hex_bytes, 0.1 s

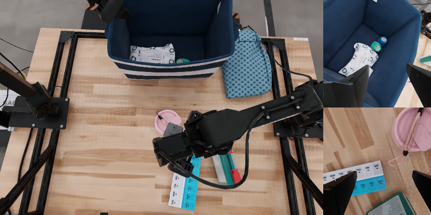R 69 643 96, -18 98 6, 40 1 92, 79. L -99 443 422, 65 76 7, 45 -31 -84, 49. Camera 797, 0 95 32, 100 0 0

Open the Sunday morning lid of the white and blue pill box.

5825DE9A68195F861000D8008008008008008005EF
